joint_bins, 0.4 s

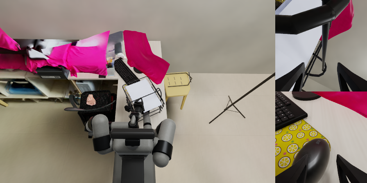R joints 15 -13 -2 -81 -15 6 4, 559 -101 49, 91 -3 -41, -4 -100 -1, 43. L joints -19 29 -87 -135 117 -82 6, 354 -50 300, 92 -22 -34, 37 17 91, 49. Camera -143 -11 1314, 50 -1 -87, 1 -100 1

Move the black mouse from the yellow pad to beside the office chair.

128 139 119 119 140 133 133 123 129 128 128 128 126 128 128 142
